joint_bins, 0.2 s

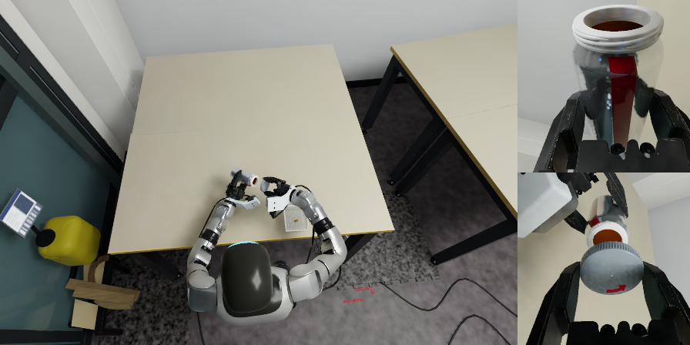R joints -36 -48 24 4 -3 -13 39, 374 -75 167, 59 75 -31, 54 -7 84, 51. L joints -42 19 -38 28 33 1 9, 445 8 129, 88 -47 8, -9 -32 -94, 52. Camera -111 -23 1099, 50 -3 -86, -10 -99 -2

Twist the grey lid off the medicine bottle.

119 139 136 136 119 133 124 32 128 128 128 128 128 128 128 35
